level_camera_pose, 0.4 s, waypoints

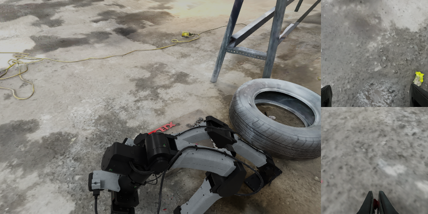R -171 881 684, -79 58 22, 27 0 96, 7. L -139 606 315, -55 83 -11, -19 0 98, 79. Camera 916, 0 63 78, 100 0 0
R457720421421558522527500596007 L465651329445583489481500598079

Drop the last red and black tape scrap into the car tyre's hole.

R486700430428564527535501594003 L465651329444582489481500598080
